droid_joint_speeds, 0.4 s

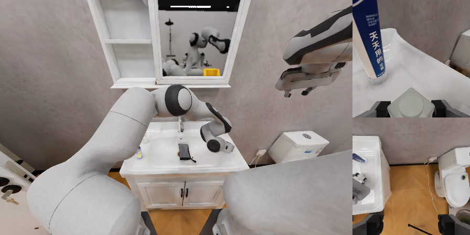R joints 2 -22 -38 -125 -21 115 22, 366 -558 429, 9 -17 -98, -9 -98 16, 60. L joints -24 58 -28 -94 150 151 -90, 470 -330 4, 64 -50 -58, -61 -79 1, 44. Camera -98 25 612, 83 -3 -55, -3 -100 0

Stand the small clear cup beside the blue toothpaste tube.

[0.00, 0.00, 0.00, 0.00, 0.00, 0.00, 0.00, 0.23, -0.01, 0.07, 0.00, 0.05, 0.03, -0.01, -0.01, 0.46]
